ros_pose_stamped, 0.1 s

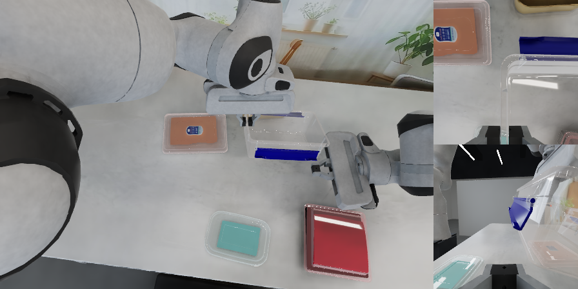R 464 -207 132, -16 98 -10, 99 16 0, 0. L 531 -17 205, -24 -4 -97, 18 -98 0, 7. Camera 137 2 768, 49 7 -87, 16 -99 1
right_pose: {position: {x: 0.4641, y: -0.2070, z: 0.1320}, orientation: {x: -0.480, y: -0.565, z: -0.435, w: 0.512}}
right_gripper: {position: 0.0000}
left_pose: {position: {x: 0.5308, y: -0.0169, z: 0.2047}, orientation: {x: 0.988, y: 0.091, z: -0.122, w: 0.009}}
left_gripper: {position: 0.0066}

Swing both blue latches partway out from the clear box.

right_pose: {position: {x: 0.4650, y: -0.1951, z: 0.1401}, orientation: {x: -0.483, y: -0.560, z: -0.438, w: 0.511}}
left_pose: {position: {x: 0.5310, y: -0.0169, z: 0.2048}, orientation: {x: 0.988, y: 0.091, z: -0.122, w: 0.009}}
left_gripper: {position: 0.0000}
